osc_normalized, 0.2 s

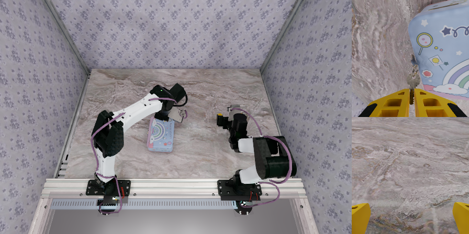R 359 -292 69, 90 -1 -44, 1 -100 4, 82. L 335 56 128, 34 12 -93, -91 30 -29, 5. Camera -164 -8 945, 50 0 -86, 0 -100 0

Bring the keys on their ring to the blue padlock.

[-0.056, 0.159, 0.036, 0.024, -0.028, 0.138, -0.66, -0.023, 0.035, 0.002, -0.119, 0.085, -0.010, 0.98]
